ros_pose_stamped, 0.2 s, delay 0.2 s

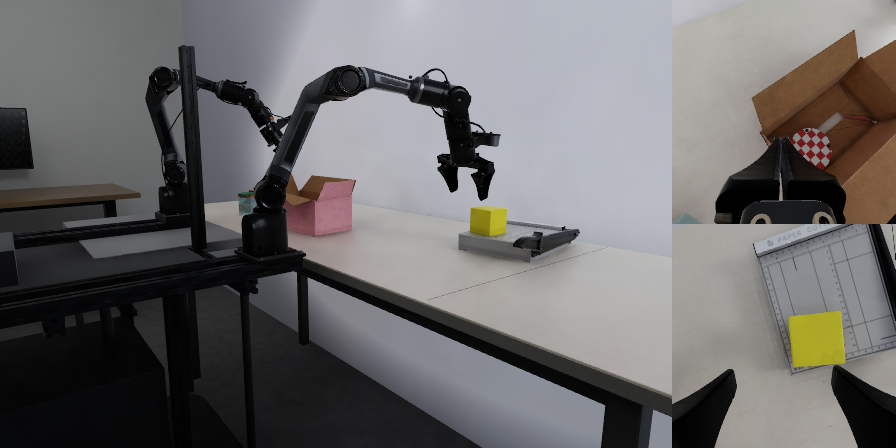R 448 -468 146, 32 5 -95, -12 -99 -9, 90. L 307 120 203, 46 -29 -84, -53 -85 0, 0. Camera -471 -1174 271, 58 79 -18, 80 -60 -1
right_pose: {position: {x: 0.4478, y: -0.4678, z: 0.1458}, orientation: {x: -0.984, y: 0.069, z: -0.159, w: 0.036}}
right_gripper: {position: 0.0904}
left_pose: {position: {x: 0.3067, y: 0.1196, z: 0.2025}, orientation: {x: 0.921, y: -0.265, z: 0.274, w: 0.080}}
left_gripper: {position: 0.0000}

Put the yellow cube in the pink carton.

right_pose: {position: {x: 0.4541, y: -0.4952, z: 0.1504}, orientation: {x: -0.985, y: 0.037, z: -0.169, w: 0.008}}
right_gripper: {position: 0.0910}
left_pose: {position: {x: 0.3066, y: 0.1196, z: 0.2024}, orientation: {x: 0.921, y: -0.265, z: 0.274, w: 0.080}}
